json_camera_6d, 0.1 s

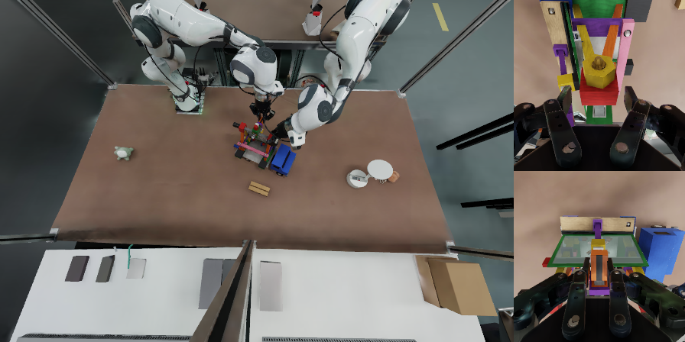R 28 -278 880, -1 34 94, 90 40 -14, 22. L 71 -178 861, -46 8 89, -43 85 -30, 61. Camera 1053, 0 -31 -95
{"right": {"position": [0.028, -0.278, 0.880], "rotation": [0.429, -0.847, 0.313, 0.903, 0.405, -0.141], "gripper": 0.022}, "left": {"position": [0.071, -0.178, 0.861], "rotation": [0.779, 0.518, 0.353, -0.430, 0.851, -0.300], "gripper": 0.061}}

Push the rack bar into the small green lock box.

{"right": {"position": [0.021, -0.271, 0.881], "rotation": [0.433, -0.842, 0.320, 0.901, 0.412, -0.135], "gripper": 0.000}, "left": {"position": [0.075, -0.178, 0.836], "rotation": [0.767, 0.528, 0.365, -0.467, 0.849, -0.248], "gripper": 0.061}}
